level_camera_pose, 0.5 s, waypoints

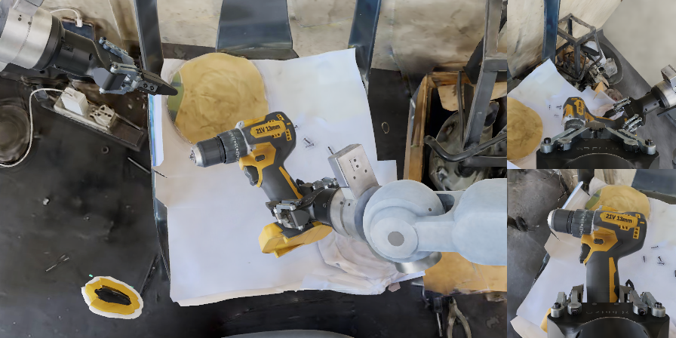R 45 1161 252, -45 85 27, 81 27 52, 49. L -111 994 364, 79 60 -12, 33 -58 -74, 0. Camera 1291, 0 97 25, 100 0 0
R511790313455585527581527552049 L472749341579560488533442426000

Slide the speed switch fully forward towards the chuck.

R515782314428562531564541565007 L477752340579560488533442426000
